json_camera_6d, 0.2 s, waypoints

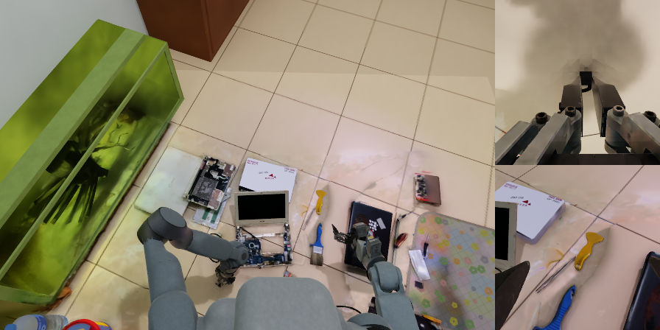R 393 230 1318, -21 -47 86, 97 -22 11, 101. L -118 527 1426, -24 65 72, 74 60 -30, 10. Camera 1538, -1 -42 -91
{"right": {"position": [0.393, 0.230, 1.318], "rotation": [-0.135, -0.856, -0.499, 0.969, -0.219, 0.114], "gripper": 0.101}, "left": {"position": [-0.118, 0.527, 1.426], "rotation": [0.625, -0.462, 0.629, 0.743, 0.601, -0.296], "gripper": 0.010}}

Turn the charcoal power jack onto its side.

{"right": {"position": [0.393, 0.230, 1.318], "rotation": [-0.135, -0.856, -0.499, 0.969, -0.219, 0.114], "gripper": 0.101}, "left": {"position": [-0.120, 0.526, 1.427], "rotation": [0.624, -0.462, 0.630, 0.742, 0.603, -0.293], "gripper": 0.000}}
